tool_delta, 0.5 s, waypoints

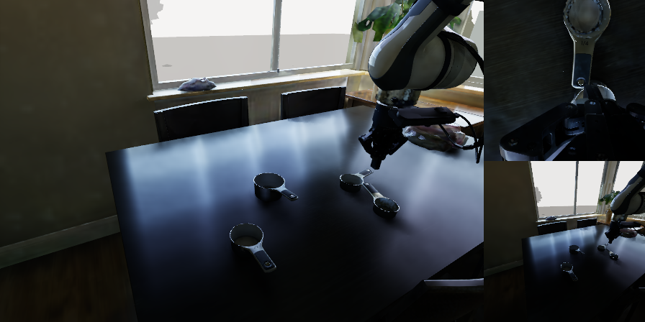R 357 335 630, -3 100 2, -98 -3 -21, 0. Camera 439, 0 46 89, 100 0 0

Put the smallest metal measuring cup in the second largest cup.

R509497539504503504561
